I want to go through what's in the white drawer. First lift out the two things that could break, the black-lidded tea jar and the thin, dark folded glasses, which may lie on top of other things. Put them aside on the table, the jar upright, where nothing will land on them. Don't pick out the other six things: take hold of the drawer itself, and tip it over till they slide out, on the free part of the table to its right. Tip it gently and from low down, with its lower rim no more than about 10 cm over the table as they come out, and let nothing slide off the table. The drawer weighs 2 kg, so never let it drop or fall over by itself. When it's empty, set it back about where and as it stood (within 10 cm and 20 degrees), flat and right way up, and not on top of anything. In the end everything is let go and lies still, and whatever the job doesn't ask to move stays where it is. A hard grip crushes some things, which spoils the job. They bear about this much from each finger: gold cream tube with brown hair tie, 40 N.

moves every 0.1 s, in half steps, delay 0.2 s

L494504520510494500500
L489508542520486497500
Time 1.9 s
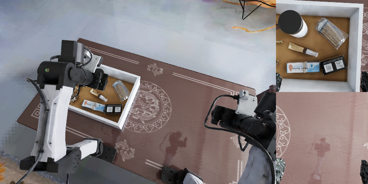C564 R590633285515588545596499471094 L458633326512589544596502471094

L477526561532476495500
L465528572544468494500
L447542584552460494500
L440546598560456492500
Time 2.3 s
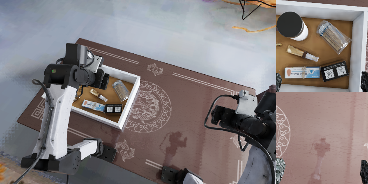C564 R590633285515588545596499471094 L457640330511587548597501475094

L438560598554458494500
L439564594550462495500
L452552579540472497500
L461546562533478499500
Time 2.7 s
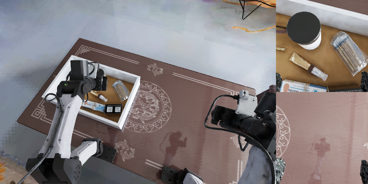C564 R590633285515588545596499471094 L450658339503580560600501494094

L473532545522486499500
L480530527512490499500
L484510520508492500500
L488498517508494500500
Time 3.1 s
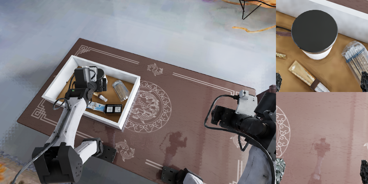C564 R590633285515588545596499471094 L445670344498575567600500503094

L491494514508494500500
L490494510506494501500
L490498509504496501500
L491498506504496501500
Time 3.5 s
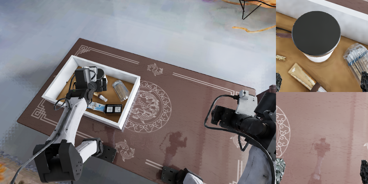C564 R590633285515588545596499471094 L445671345498573568600500504094

L491500506
L495500503
L497500503
hold
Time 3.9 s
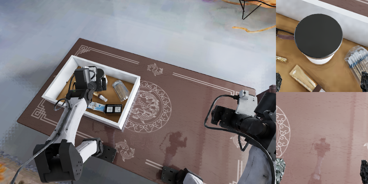C564 R590633285515588545596499471094 L444671346496572569600500505094

hold
hold
hold
L499506515502500500500
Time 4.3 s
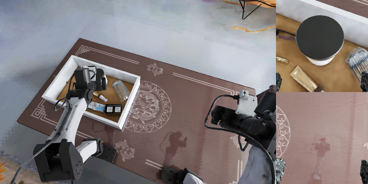C564 R590633285515588545596499471094 L444671346496572570600500506094

L499508531506500501500
L496522546506500501500
L494526555508500500500
L495536561506500501500
L494538563506500501500
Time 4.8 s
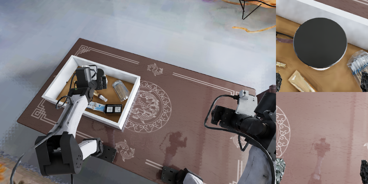C564 R590633285515588545596499471094 L443674350496572570600500506094

L497536558506500501500
L496528556506500501500
L498514546506500501500
L498506537506502501500
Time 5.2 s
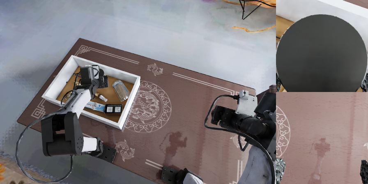C564 R590633285515588545596499471094 L442685357496574568600500506094

L499486531508502500495
L500476527509502502495
L501474524509502502500
L501474522508502500500
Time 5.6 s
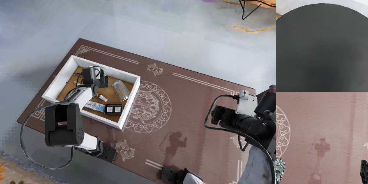C564 R590633285515588545596499471094 L442690359496575567600500506091

L501474522506502501500
L501476522506502501500
L502480518506502501495
L502490508502502502495
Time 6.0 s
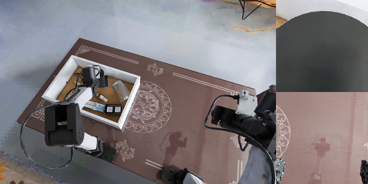C564 R590633285515588545596499471094 L442689361495573568600500507090

L502498502500502500490
L502500502500502500490
L502500502500502500490
L502502500500502500490
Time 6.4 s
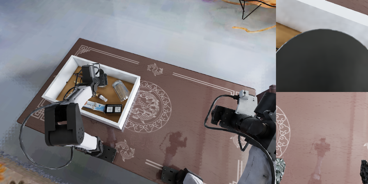C564 R590633285515588545596499471094 L442687362495572569600500507079

L502500500500502500495
L502500500500502500495
L502492491494500499495
L502486483488500501505
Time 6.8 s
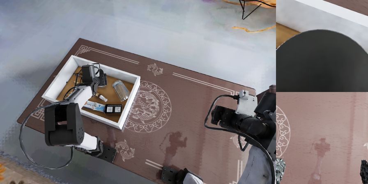C564 R590633285515588545596499471094 L442687363495572569600500507077

L503454477485500499500
L504422474487500499500
L503372479494500499500
L504332481
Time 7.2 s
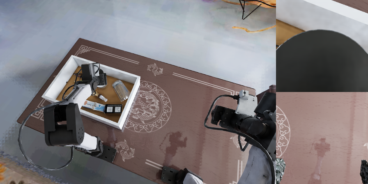C564 R590633285515588545596499471094 L442686362496576565600500506077

L501310506508500500500
L501312524512500499500
L502352561515500501500
L501396594516500500500
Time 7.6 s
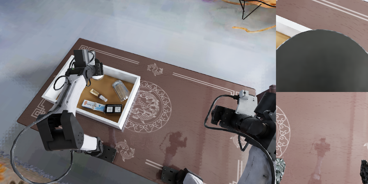C564 R590633285515588545596499471094 L441661366495574568600501507077

L501466621510502500500
L503504631508502498500
L506510632510502500500
L508494634515502501500
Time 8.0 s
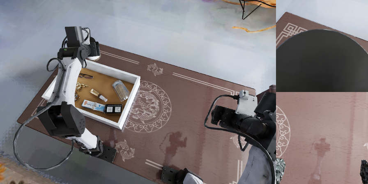C564 R590633285515588545596499471094 L439643384494565575600501507077

L509492629516502500500
L512500624516502498500
L515542591504502499500
L516578562493502497500
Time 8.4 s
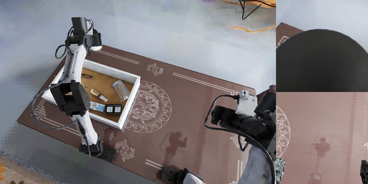C564 R590633285515588545596499471094 L438648406494563577600501507077

L517604531485502497500
L517608519483502498500
L517596512489502498500
L517594511493502497500
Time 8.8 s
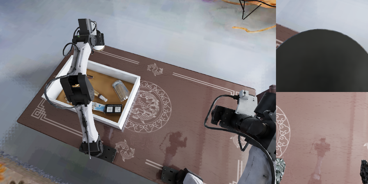C564 R590633285515588545596499471094 L438662416494567574600501507077

L516586509
L516584509
L516568507502502500500
L516552507
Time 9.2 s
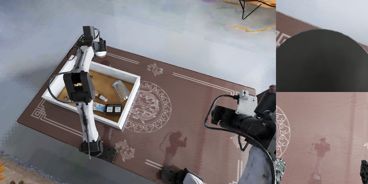C564 R590633285515588545596499471094 L438677416495572569600501506077

L514538507504502499500
L515534505502502500500
L515526503
L515522503
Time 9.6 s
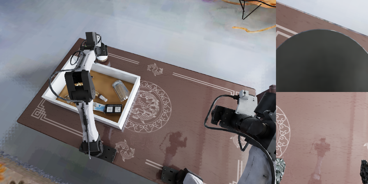C564 R590633285515588545596499471094 L438685415495573568600501506077

L515518501
L515516501
L515516501
L515516501
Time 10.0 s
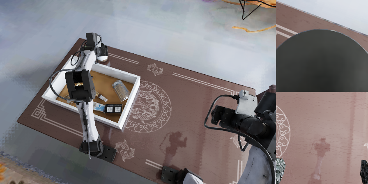C564 R590633285515588545596499471094 L438686416495573568600501506077

L515514501
L513508501
L506504501
L500506498
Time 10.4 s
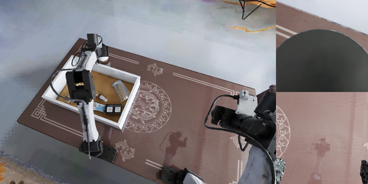C564 R590633285515588545596499471094 L439688416496572569600501505077

L497506497
L497504497
L497504497
L497504497
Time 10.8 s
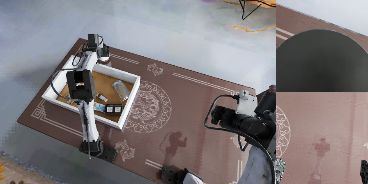C564 R590633285515588545596499471094 L440688416496572570600501505077

L497504497
L497504497
L497504497
L497504497
L497504497
L497504497
L497504497
L497504497
L497504497
L499504496
L499504496
L499504496498500498518
L499504496498500498518
L502502498500500500511
hold
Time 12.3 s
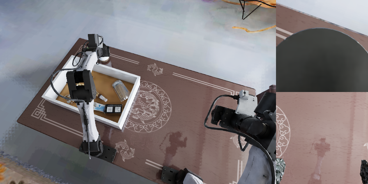C564 R590633285515588545596499471094 L440688416496572569600501505088

hold
hold
L501490494498500498500
L501480487494500499500
L498448484491498498500
